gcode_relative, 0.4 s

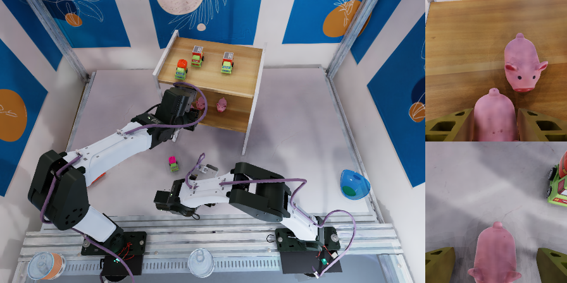R 195 5 21, 65 -34 -68, -45 -89 1, 64. L 392 65 188, 73 -26 -63, -34 -94 0, 31. Camera -110 -11 850, 50 0 -87, -2 -100 -1

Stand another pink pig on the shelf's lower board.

T1 G91 G1 X0.3 Y-0.3 Z0.1 A0.0 B0.0 C0.0 S64.0
T2 G91 G1 X0.3 Y-0.3 Z0.0 A0.0 B0.0 C0.0 S26.4
